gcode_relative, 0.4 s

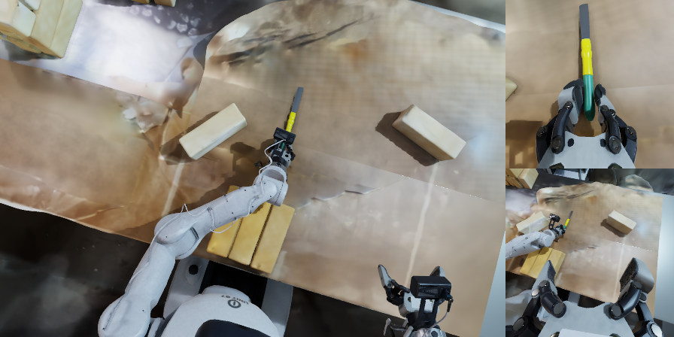R 354 -352 476, 80 21 -57, 25 -97 -1, 120. L 620 -24 28, 76 -5 -65, -7 -100 0, 18. Camera 412 31 1331, 6 2 -100, 28 -96 0

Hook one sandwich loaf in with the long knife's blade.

T2 G91 G1 X0.5 Y-0.3 Z-0.9 A0.0 B0.0 C0.0 S45.6
